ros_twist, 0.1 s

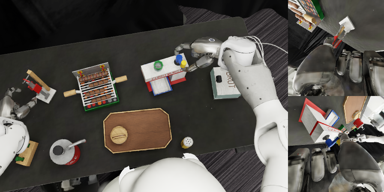R 587 -144 156, -17 59 -79, -96 -28 1, 55, tips -48 -70 202, -45 -137 202, -17 -80 100, 3 -81 93, 21 -87 83. L 511 467 125, 54 -35 -77, 55 84 0, 58, tips -41 70 200, -41 141 201, -12 80 100, 8 81 93, 26 87 83. Camera 179 44 1070, 30 -3 -95, -9 -100 0

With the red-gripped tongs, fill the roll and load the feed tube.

right_twist: {linear: {x: -0.006, y: 0.003, z: -0.015}, angular: {x: 0.00, y: 0.00, z: 0.00}}
right_gripper: {position: 0.012}
right_thumb: {thumb_x: 0.000, thumb_y: 0.000, thumb_z: 0.000}
right_index: {index_x: 0.000, index_y: 0.000, index_z: 0.000}
right_middle: {middle_x: 0.000, middle_y: 0.000, middle_z: 0.000}
right_ring: {ring_x: 0.000, ring_y: 0.000, ring_z: 0.000}
right_little: {little_x: 0.000, little_y: 0.000, little_z: 0.000}
left_twist: {linear: {x: 0.000, y: 0.000, z: 0.000}, angular: {x: 0.00, y: 0.00, z: 0.00}}
left_gripper: {position: 0.057}
left_thumb: {thumb_x: 0.000, thumb_y: 0.000, thumb_z: 0.000}
left_index: {index_x: 0.000, index_y: 0.000, index_z: 0.000}
left_middle: {middle_x: 0.000, middle_y: 0.000, middle_z: 0.000}
left_ring: {ring_x: 0.000, ring_y: 0.000, ring_z: 0.000}
left_little: {little_x: 0.000, little_y: 0.000, little_z: 0.000}
